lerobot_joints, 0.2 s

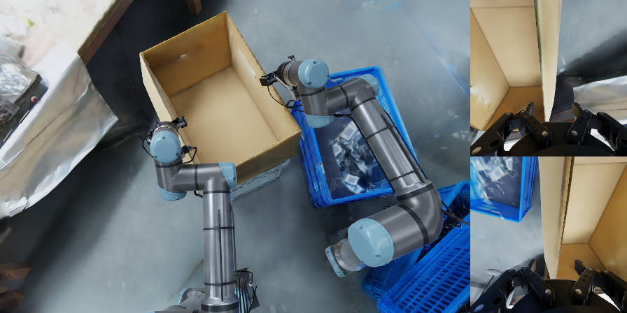R joints 91 -79 77 -125 -87 -4, 712 -146 810, 59 7 -80, -10 99 1, 87. L joints 72 -88 87 -124 -76 -20, 667 291 811, 60 6 -80, -10 99 0, 88. Camera 206 150 1728, 27 -5 -96, -36 -93 -6
{"right_j1.pos": 90.9, "right_j2.pos": -78.6, "right_j3.pos": 77.3, "right_j4.pos": -125.2, "right_j5.pos": -86.9, "right_j6.pos": -3.7, "right_grip.pos": 100, "left_j1.pos": 71.9, "left_j2.pos": -87.6, "left_j3.pos": 87.2, "left_j4.pos": -123.8, "left_j5.pos": -75.9, "left_j6.pos": -19.7, "left_grip.pos": 100}

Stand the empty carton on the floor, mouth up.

{"right_j1.pos": 93.5, "right_j2.pos": -72.0, "right_j3.pos": 72.1, "right_j4.pos": -128.0, "right_j5.pos": -87.9, "right_j6.pos": -2.4, "right_grip.pos": 100, "left_j1.pos": 71.8, "left_j2.pos": -82.4, "left_j3.pos": 84.2, "left_j4.pos": -126.9, "left_j5.pos": -75.1, "left_j6.pos": -20.3, "left_grip.pos": 100}
